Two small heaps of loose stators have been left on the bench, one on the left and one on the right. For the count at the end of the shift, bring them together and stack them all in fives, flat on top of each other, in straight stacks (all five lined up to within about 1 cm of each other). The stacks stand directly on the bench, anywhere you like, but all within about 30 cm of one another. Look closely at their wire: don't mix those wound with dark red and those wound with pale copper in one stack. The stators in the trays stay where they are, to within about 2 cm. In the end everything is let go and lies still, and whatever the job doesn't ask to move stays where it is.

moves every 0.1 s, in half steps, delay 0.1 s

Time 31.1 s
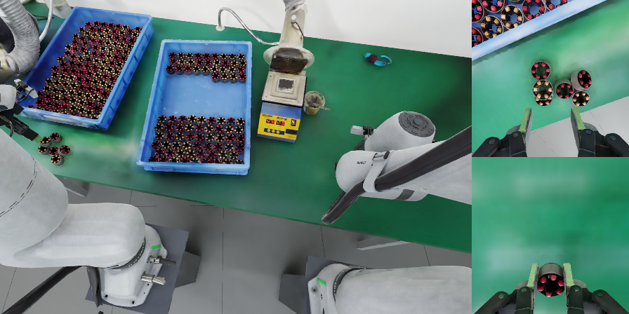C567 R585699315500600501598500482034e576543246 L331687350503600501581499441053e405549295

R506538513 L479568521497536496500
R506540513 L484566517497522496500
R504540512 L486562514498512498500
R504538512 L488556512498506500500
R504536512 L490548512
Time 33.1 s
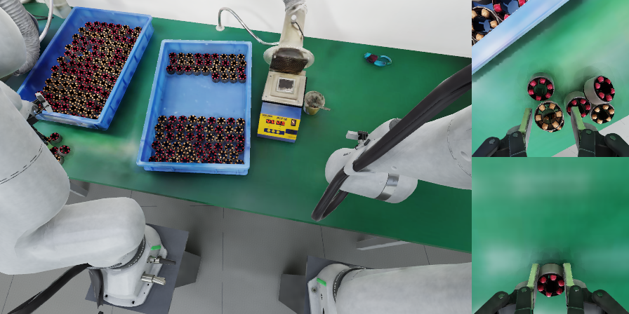C567 R585707316501600500598499482034e573545259 L330702351504600499571497430053e402557308

R500514502 L495506505
R500514502 L497502505
R500514502 L497500505
R501512504 L499500504
R503510506 L499500504
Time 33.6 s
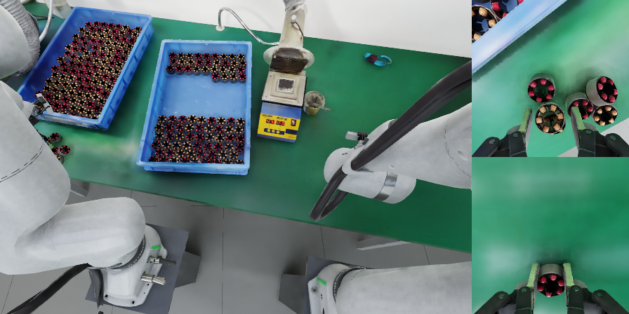C567 R584708315500600499598500481034e573546260 L329702352504600499571496429053e401558309

R505506505 L499500504
R505502505 L499500504
R505500505 L499500504
R503498506
R503498506
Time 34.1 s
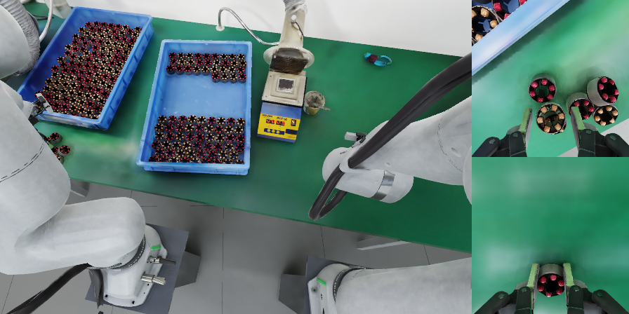C567 R585709315501600499598499481034e573546261 L329702352504600499571497429053e401558309

R503498504
R503498504
R503500504
R503500504
R503500504
R505498503
R505498503
R503498504
hold
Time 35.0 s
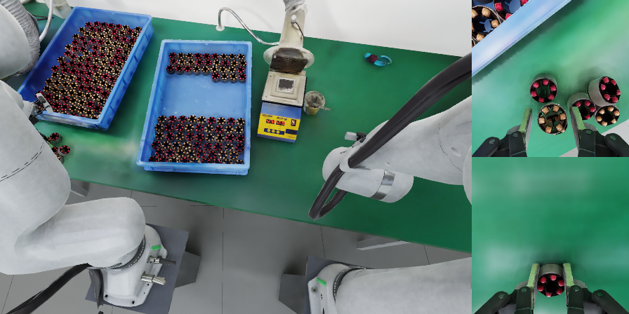C567 R585709316501600499598499481034e573546261 L329703352503600499571497429053e401558309

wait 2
R502500502500500500528 L502500500500500498460
R502500502500500500528 L502500498500500498460
R502500500500500500528 L500500498500500498460
R500500500500500500520 L500500498500500498460
R500500500500500500511 L500500498500500498466
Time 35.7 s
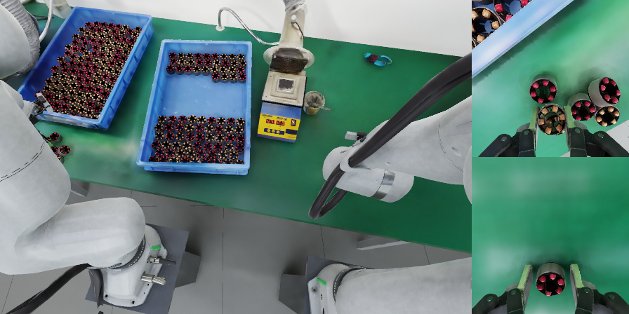C567 R585709316501600499598499481060e573546261 L329703352504600499571497429034e401558309

L500500498500500498466
L500500498500500498466
hold
hold
hold
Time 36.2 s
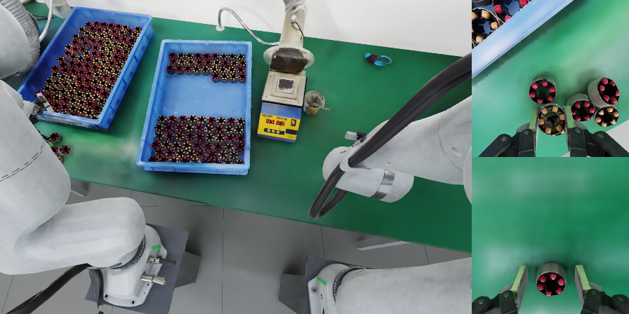C567 R585709316501600499598499481062e573546261 L329703352504600499570496429034e401558309

hold
hold
hold
R500474500 L500476500
R500450500 L502450500
R511418504 L517418504
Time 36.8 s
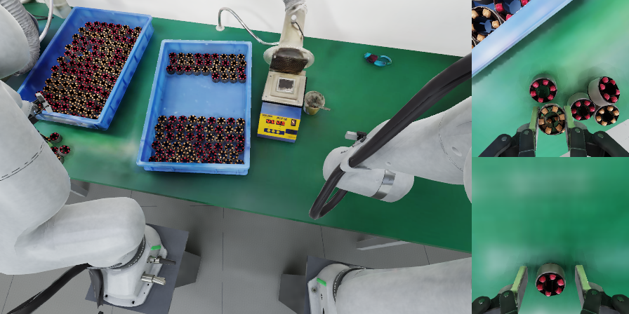C567 R586708316501600499598498482062e573546259 L328702352505600499570496429034e402557307

R517392507 L533390505
R535400517500502502493 L560388509502496500490
R554418522500502502493 L583398512506492499490
R564444523500502500495 L596418506506490497490
R573464525 L609444501506490497490
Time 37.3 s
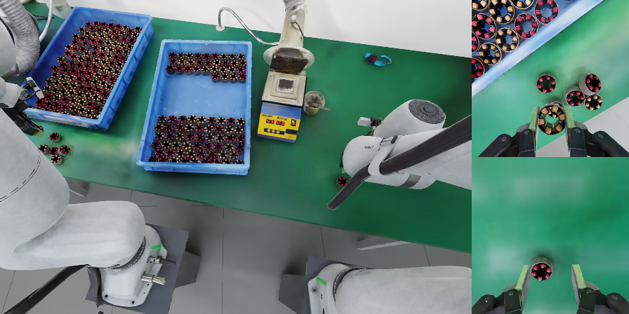C567 R593694322500600501598500480055e577543247 L334685356504600500571497429034e406551297

R575474527 L615464501506490497490
R575480529494498499500 L618478502506490497490
R578484531494498499500 L618486504508490499490
R578488535494500501500 L616490506508490499490
R576490535494500501500 L615492509510490500490
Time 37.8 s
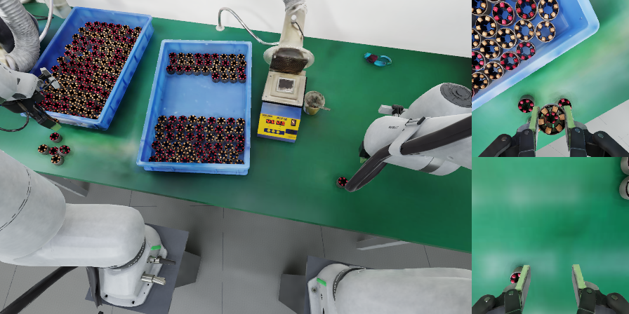C567 R606689328501600502598499481055e579543248 L352682358508600502574496433034e409546286

R576494537492500501500 L615492509510490500490
R576496537492500501500 L615492509510490502490
R576498537494500501500 L612490507510490502490
R577500539494500501500 L614490507510490500490
R579504539494500501500 L614490505512490500490
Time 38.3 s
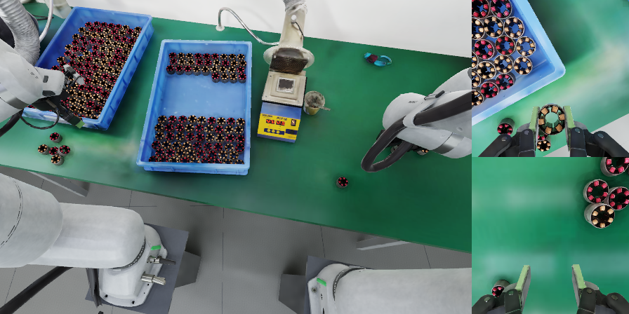C567 R620687336501600502598499481055e580545255 L370682361509600505577496436034e411543278

R577504539494498501500 L612492505512490500490
R570506536494498501500 L612492503510490500490
R563508531494500501500 L613492501510490500490
R555508528494500501500 L611492501510490500490
R544508524494500501500 L613492499512490500490
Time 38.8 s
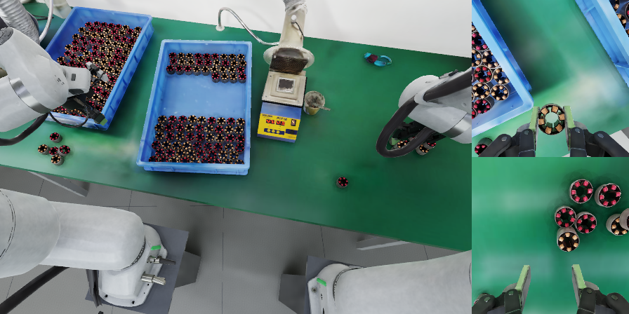C567 R633687342502600502598499481055e582548264 L389681363510599508580497440034e413542273

R535506519494500503500 L613492497512490500490
R529506516494500503500 L611492495512490500490
R518504511 L610492493512490500490
R509504507 L612492491512490500490
L610492489512490500490
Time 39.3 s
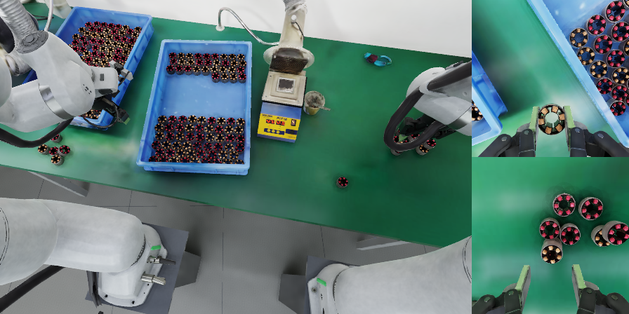C567 R639688345502600501598498481055e583550269 L407682364510599512582499443034e415542269

L611492487512490498490
R496500499 L611492487512490498490
R496498499 L609492487512490498490
L609492485512490496490
L609492483512490496490
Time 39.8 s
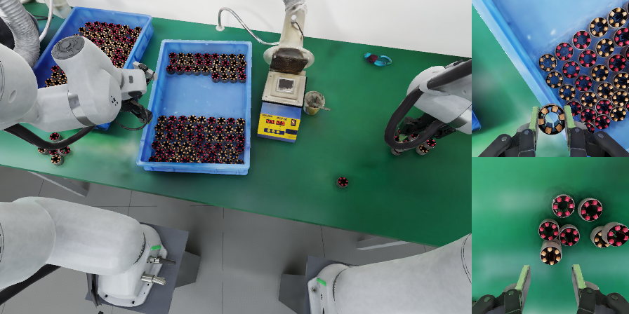C567 R639688345502600500598498481055e583551270 L425682363510598515584500446034e417542267

L608492481512488496490
L608492479512488496490
L610492477511488494490
L606492478511488494490
L606492476511488494490
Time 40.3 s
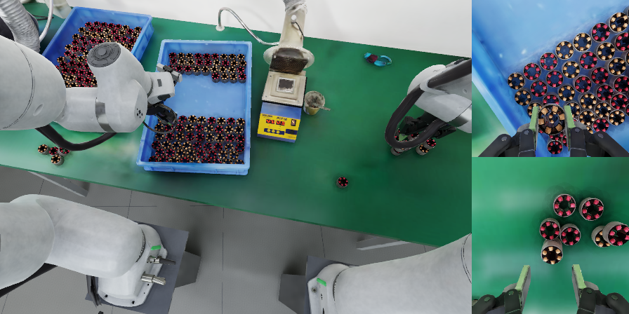C567 R638688345501600499598499481055e583551270 L444681361510598519587501450034e421542266

L605492474511488494490
L603494474511488494490
L603496472511488494490
L603498472511488494490
L599500473512490496490
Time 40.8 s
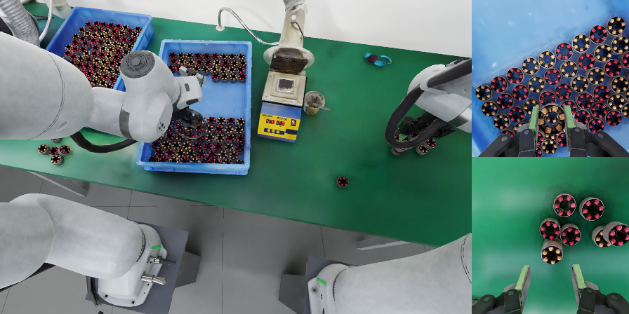C567 R638688345501600499598499481055e583551270 L462680357511597523589501455034e425542265

L597502473512490496490
L595502475512490496490
L594500478512490496490
L598500479509490495490
L600498479509490495490
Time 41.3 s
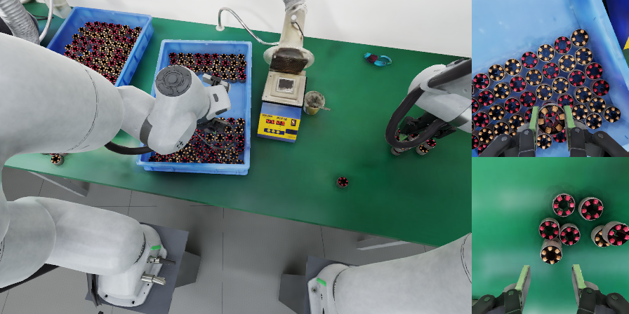C567 R639688345501600499598499481055e583551270 L480681352510596527591503459034e431542264

L600498479509490493490
L602500476509490493490
L603500472509490493490
L601500470509490493490
L602500468507490491490
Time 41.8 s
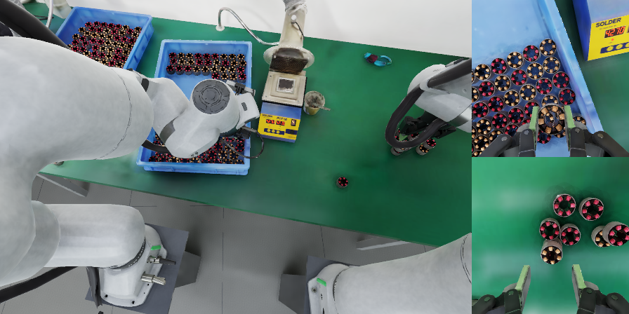C567 R638688345501600499598499481055e583551270 L497681347509594532593504463034e437543265

L600500466507490491490
L598500465505490493490
L597500461505490495490
L597500461505490495490
L597498459505492493490
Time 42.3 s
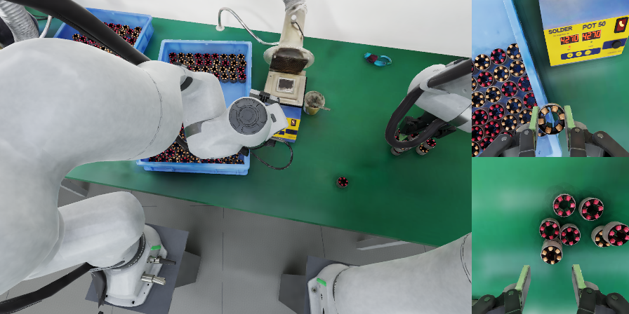C567 R638688345501600499598499481055e583551270 L514681341509593537595503468034e442544267

L597504459505492493490
L595510457505490493490
L586520456507490495490
L581534459510490498490
L579544462512490500490
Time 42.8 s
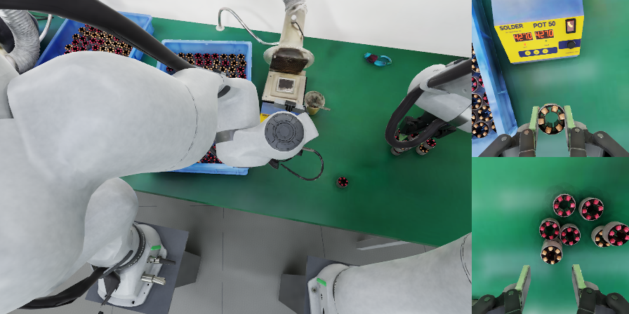C567 R638688345501600499598499481055e583551270 L531681332512592536596498472034e450547265

L578550466514490502490
L580552468514490500490
L582552467514490500490
L578550470514490498490
L560542481512492498490
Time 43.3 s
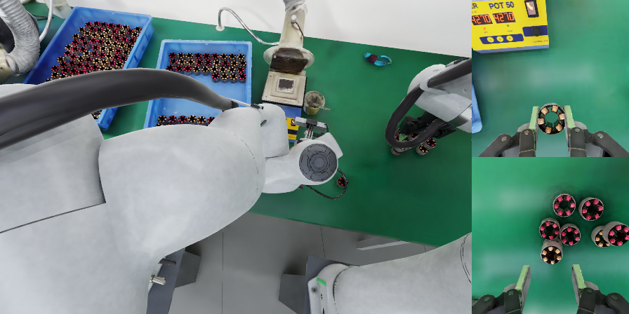C567 R638688345501600499598499481055e583551270 L545687324511591540597499475034e463553256

L550538484510492498490
L545532487508492499490
L540528486506492499490
L538526486506492499490
L532524487506492497490
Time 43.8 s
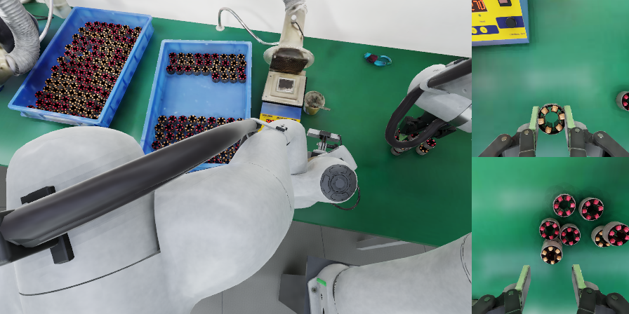C567 R638688345501600499598499481055e583551270 L553691320510590543597500477034e470559250

L529524490506494497490
L525524490506494497490
L523522490506494497490
L523522490504494497490
L521520491504494497490
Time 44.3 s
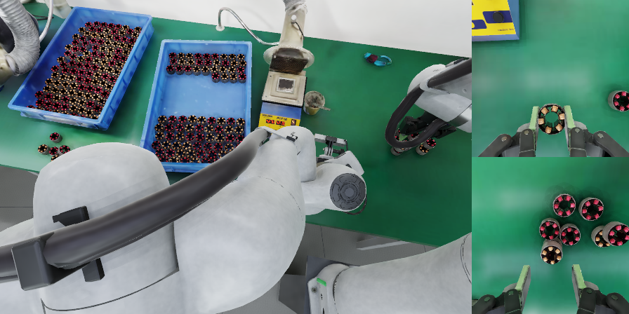C567 R638688345501600499598499481055e583551270 L557693319510589544598500479034e473562248

L515518494504494499490
L512516496504496499490
L508514499504496497490
L508514497
L506514497
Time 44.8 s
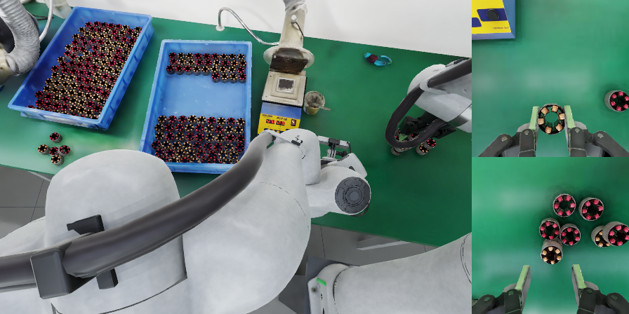C567 R638688345501600499598499481055e583551270 L558694318509589545598500479034e474563247

L506512497
L506512497
L506512497
L506512497
L506512497
L508512497
L508508497
L508504499
L506502499
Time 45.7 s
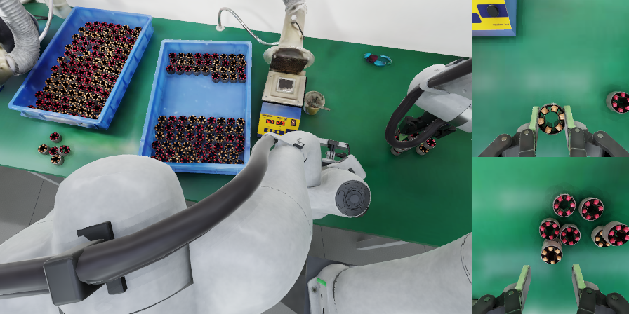C567 R638688345501600499598499481055e583551270 L558695318508588546598500481034e475564246

L506500499
L504500499
L504500499
L504500499
L504500499
L504498499
L504498499
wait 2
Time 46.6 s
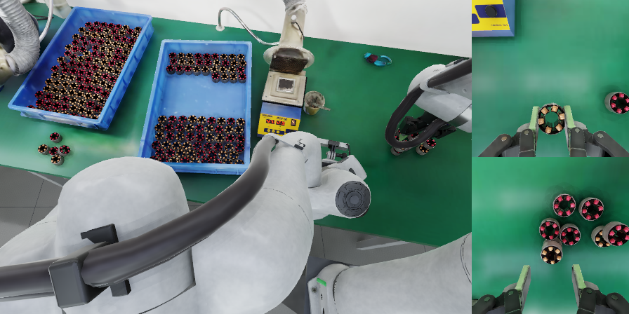C567 R638688345501600499598499481055e583551270 L559695318509588546598500481034e475565246

hold
hold
hold
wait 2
R502526502 L501520506
R505546505 L505538509
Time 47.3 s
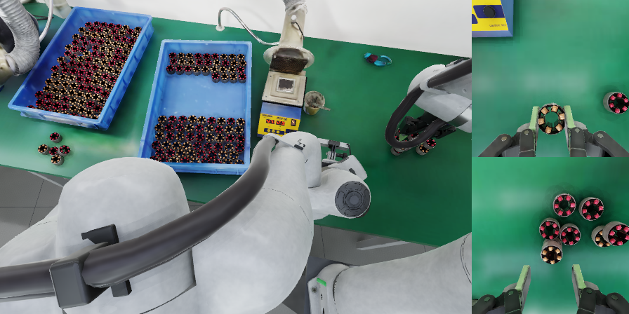C567 R638689345501600499598499480055e583551271 L559695318510588546598499481034e476566246

R507554507 L506544511
R509560509 L506548511
R511554508 L509542509
R514546510 L511536506
R516538510 L511528504
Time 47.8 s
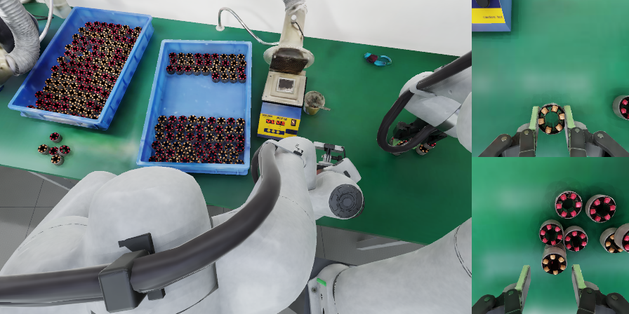C567 R637698344500600498598499479055e583554276 L558703319510588547598499482034e480569245

R516526512504496497500 L510520502
R514522514504496497500 L510518502
R514520514504496497500 L510516502
R512522514 L510518502
R512518512 L508514501
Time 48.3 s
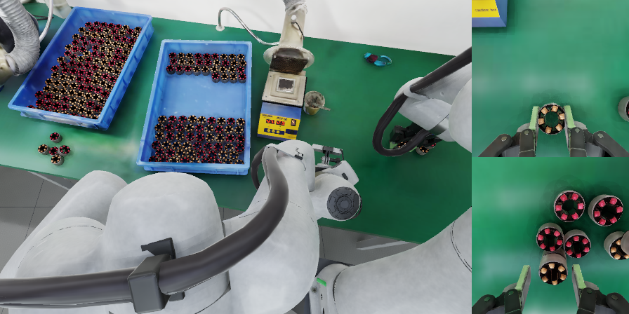C567 R637701344501600498598499479055e584556279 L559706319510588547598499482034e482572245

R511514508 L506508499
R511508508 L504506499
R509504507 L502504498
R509502507 L502502498
R509502507 L502502498
R509502507 L502502498
R509502507 L502502498
R509502507 L502502498
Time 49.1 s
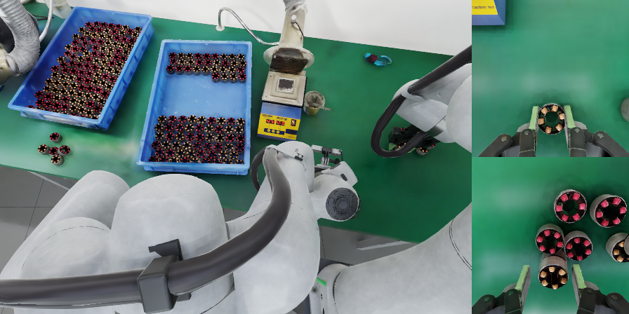C567 R638703344501600498598498479055e584557280 L559707319510588547598499481034e483573245

R509502505
R505502503
R503502504
hold
hold
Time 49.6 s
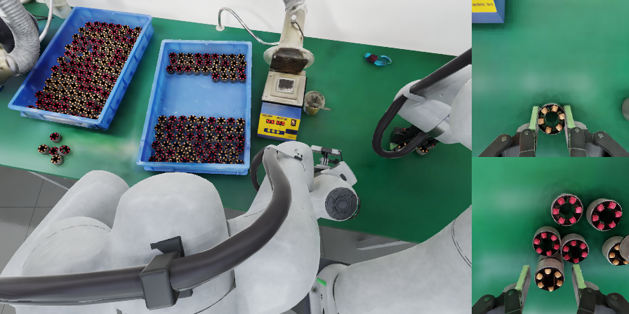C567 R639703345501600499598499481055e585557279 L558708319510588547598499482034e483573245

L502496498
L502498498
hold
hold
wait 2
R500500502500500500460 L500498500500500502529
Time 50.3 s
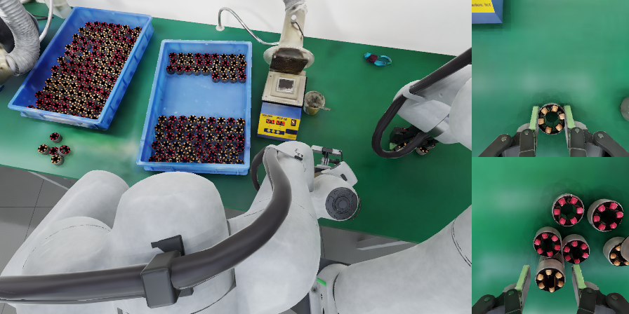C567 R639703345501600499598499481055e585557280 L559708319510588546598499481034e483573246

R500500502500500500460 L500498500500500502529
R500500500500500500460 L498498500500500500529
R500500500500500500460 L498498500500500502521
R500500500500500500466 L496498501500498502512
R500500500500500500466
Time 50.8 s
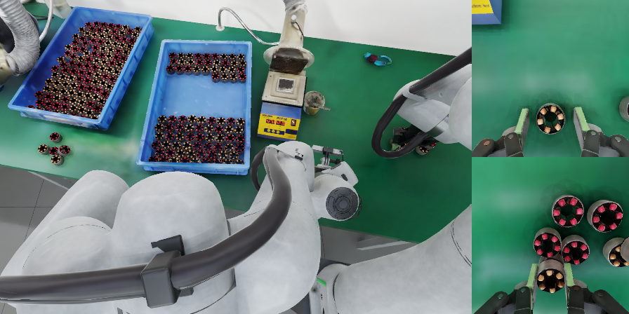C567 R639703345501600499598498481035e585557280 L559708319510588546598499480062e483573246

R500500500500500500466 L496500499
L496500499
L496500499
L496500499
L496500499
L496500499
L496500499
R500476500 L496474499
R498450500 L496448501
R476426491 L483418507
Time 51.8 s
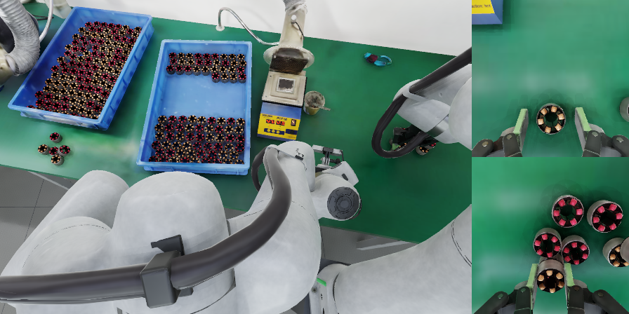C567 R639702346502600500598498481035e584556278 L559706319509588547598500481063e481571246

R452406479 L470396513
R426412463 L441408521496502501493
R405428450 L415428527492502501493
R398448441 L401452529490502503493
R397462437 L395462530490504503500
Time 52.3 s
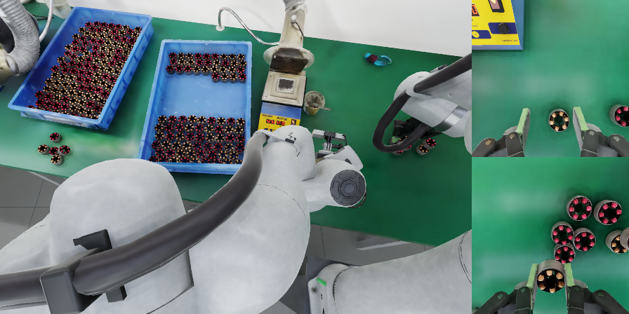C567 R630691346502600501598498482035e581550269 L553691326509588546599499483055e473563247

R399470437 L399464526492504501500
R404472440 L404466521492506499500
R404474444 L408468518492506499500
R403474446 L408470518491506497500
R405476448 L412472518491506497500
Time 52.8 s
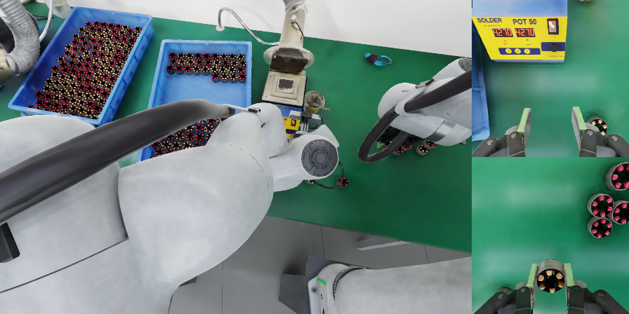C567 R614689339501600499598499482035e578546258 L536684334506590544599502484055e462554253

R403478450 L409478516490506498500
R403480450 L409486514490506498500
R406482452 L411494514489506496500
R406486452 L411502512489506496500
R405488450 L411508512489508496500
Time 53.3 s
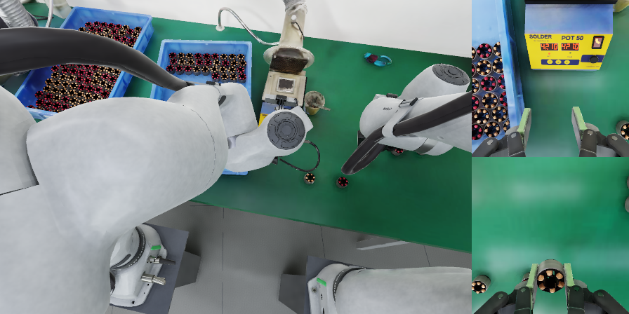C567 R598687333501600498598499481035e577543249 L520679341505591540599501484055e451547258

R410490451 L413510511491508497500
R410492451 L413512513491508497500
R410494451 L413512513493506497500
R412494453 L417510515493506497500
R412498453 L415508515495504497500
